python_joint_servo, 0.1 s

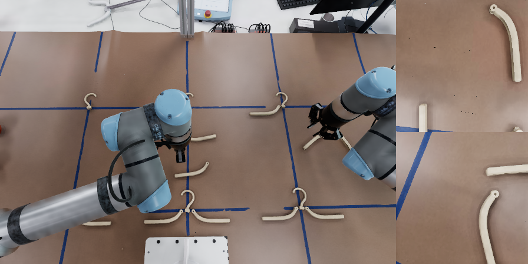R joints 51 -85 102 -75 122 117, 463 -470 74, 0 0 -100, -93 -37 0, 32. L joints -27 -139 -89 -85 -109 194, 402 15 83, 0 1 -100, 100 7 0, 32. Camera 190 -22 798, 36 -3 -93, -3 -100 2
right.servo_j([0.885, -1.487, 1.785, -1.314, 2.128, 2.037])
right.gripper.move(0.032)
left.servo_j([-0.469, -2.423, -1.548, -1.489, -1.896, 3.393])
left.gripper.move(0.032)

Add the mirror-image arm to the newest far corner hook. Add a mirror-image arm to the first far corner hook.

right.servo_j([0.876, -1.505, 1.767, -1.275, 2.125, 2.010])
left.servo_j([-0.476, -2.466, -1.464, -1.537, -1.900, 3.381])
